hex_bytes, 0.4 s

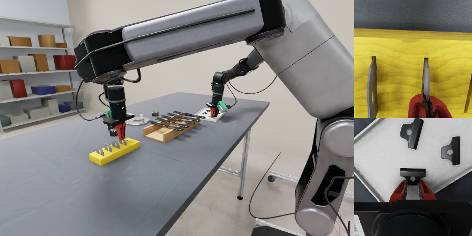R 221 338 1124, -8 98 16, 89 0 46, 22. L -212 299 696, 3 100 5, 58 -6 81, 1. Camera 353, 0 30 95, 100 0 0

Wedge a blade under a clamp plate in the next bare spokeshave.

82081D6F57E57E97FCF0C7F38036FA80C7F67FCFFF
